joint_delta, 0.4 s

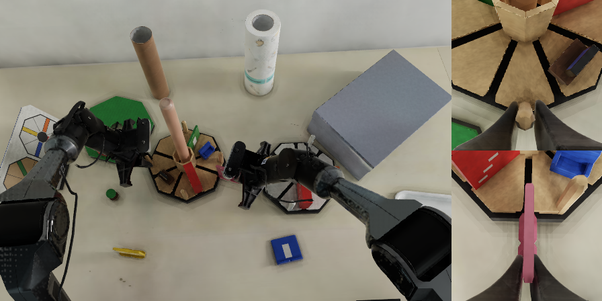R joints 34 113 -66 40 29 -68, 338 -14 56, 19 46 -87, 92 -38 0, 6. L joints 0 120 -80 -30 59 108, 394 217 59, 0 -41 -91, -100 -1 0, 13. Camera 70 22 865, 39 0 -92, -5 -100 -2

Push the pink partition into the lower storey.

R504513494507494500498 L500500500500500500487
